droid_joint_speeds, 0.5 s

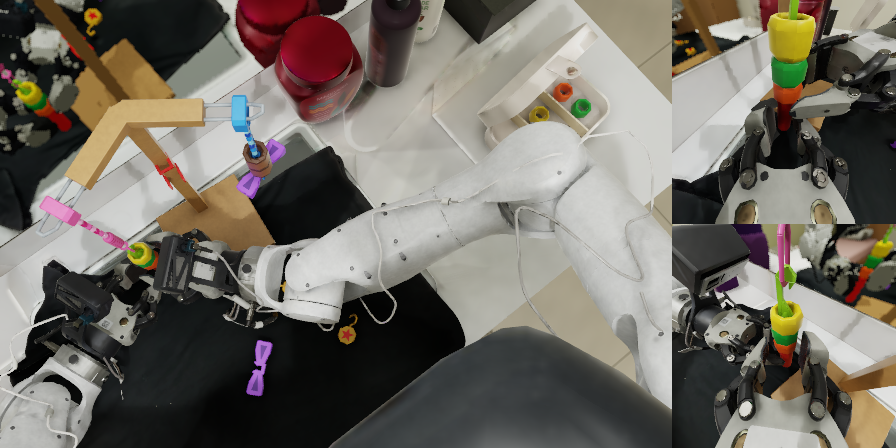R joints -25 -69 -13 -85 -18 29 -14, 482 116 91, 70 68 -21, 70 -72 0, 43. L joints 21 -51 23 -61 32 -27 46, 482 123 56, 38 -91 -17, -92 -40 5, 20. Camera 211 -7 980, 17 -13 -98, -61 -79 0

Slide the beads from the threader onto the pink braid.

[0.00, 0.01, 0.00, -0.01, 0.00, 0.00, 0.00, 1.00, 0.00, 0.00, 0.00, 0.00, 0.00, 0.00, 0.00, 1.00]
